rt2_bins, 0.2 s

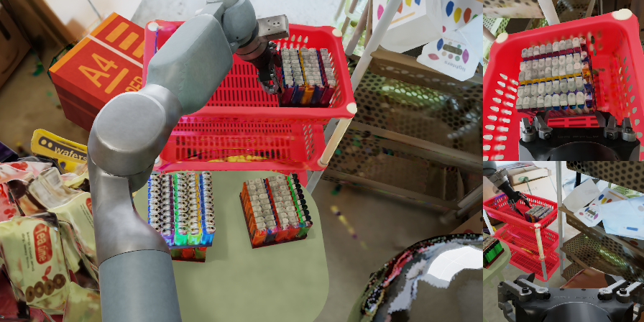R 300 -568 872, 69 41 -60, 50 -86 -2, 104. L 721 -50 618, 21 -49 -84, -97 0 -25, 70. Camera 3 184 1500, 49 -13 -86, -6 -99 11

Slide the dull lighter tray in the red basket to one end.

0 128 128 128 128 128 128 0 128 135 132 128 128 128 83
